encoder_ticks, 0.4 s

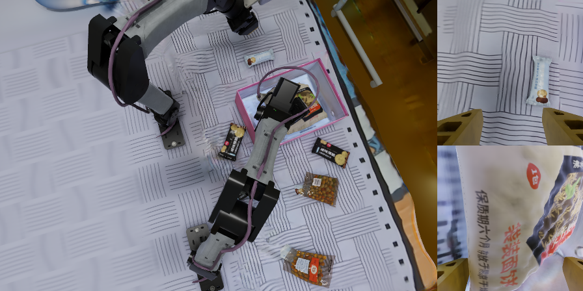R joints 49 128 94 -30 23 -62, 393 116 35, 57 4 -82, 79 26 56, 74. L joints 34 81 68 -44 12 23, 315 402 181, 55 12 -82, 15 -99 -5, 46. Camera 105 -24 804, 4 15 -99, 96 -28 0
2601,3505,3118,1712,2313,1337,74,2435,2972,2820,1545,2186,2309,46

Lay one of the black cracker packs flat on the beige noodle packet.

2624,3393,3050,1717,2316,1339,75,2435,2972,2820,1545,2186,2309,47
